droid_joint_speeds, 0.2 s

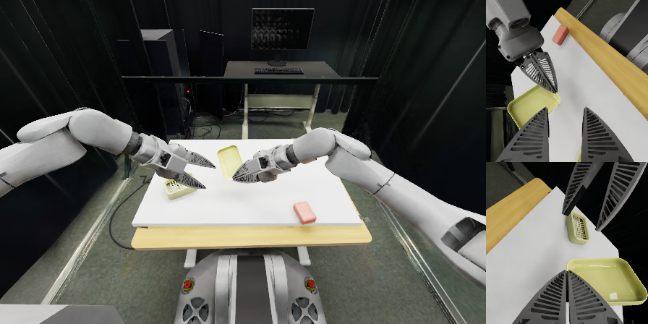R joints -46 -39 -38 -108 -21 -4 58, 384 49 92, 30 67 -68, 74 29 61, 0. L joints 62 69 15 -116 5 -12 -59, 344 145 142, 31 -58 -75, -68 42 -60, 64. Base. Camera -112 26 604, 75 0 -66, 0 -100 0

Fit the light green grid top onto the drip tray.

[-0.05, 0.37, 0.02, 0.16, 0.15, -0.55, -0.07, 1.00, 0.06, -0.06, -0.05, 0.33, -0.31, 0.27, -0.03, 0.13, 0.000, 0.000, 0.00]
